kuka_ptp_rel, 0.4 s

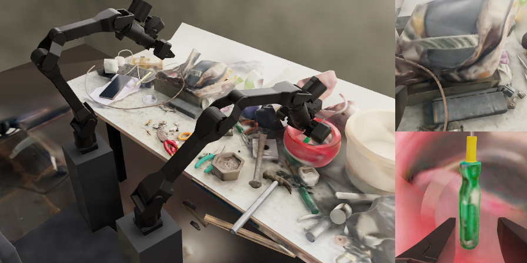R joints -6 140 128 -45 -7 -6, 604 -268 98, 56 6 -83, 5 -100 -4, 26. L joints 0 70 73 -43 0 0, 354 220 282, 76 0 -65, 0 -100 0, 86. Camera -316 -891 872, 48 65 -59, 81 -59 0

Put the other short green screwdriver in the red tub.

R: PTP_REL {A1 -0.45, A2 -3.84, A3 -2.84, A4 -1.05, A5 -0.25, A6 -0.38}
R: GRIP(27.0)
